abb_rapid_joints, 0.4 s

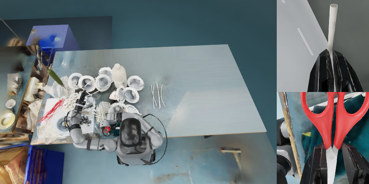R joints -126 20 73 46 100 83 9, 143 155 46, -9 8 -99, 100 -3 -9, 21. L joints 88 107 79 20 19 -16 46, 352 332 253, 93 -30 24, 35 44 -83, 4. Camera -129 -23 1151, 46 -2 -89, -4 -100 0
T_ROB_R: MoveAbsJ [-126.5,19.7,72.7,46.4,99.6,83.1,9.0], vmax, fine, tool0;
T_ROB_R: g_MoveTo 21.3;
T_ROB_L: MoveAbsJ [87.5,107.3,79.0,20.3,19.1,-16.2,46.2], vmax, fine, tool0;
T_ROB_L: g_MoveTo 4.2;

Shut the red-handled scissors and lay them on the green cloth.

T_ROB_R: MoveAbsJ [-126.5,19.7,72.5,46.5,99.5,83.2,9.0], vmax, fine, tool0;
T_ROB_R: g_MoveTo 33.9;
T_ROB_L: g_MoveTo 0.0;
